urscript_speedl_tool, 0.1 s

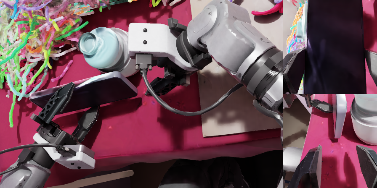R -295 658 78, -81 48 -33, -16 35 92, 44. L -424 660 49, 49 29 82, 5 93 -36, 77. Camera 721, -43 90 7, 90 43 0

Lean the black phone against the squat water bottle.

speedl(in_tool([0.000, 0.000, 0.000, 0.00, 0.00, 0.00]), a=5) # right
rq_move(114) # right
speedl(in_tool([0.000, 0.000, 0.000, 0.00, 0.00, 0.00]), a=5) # left
rq_move(63) # left
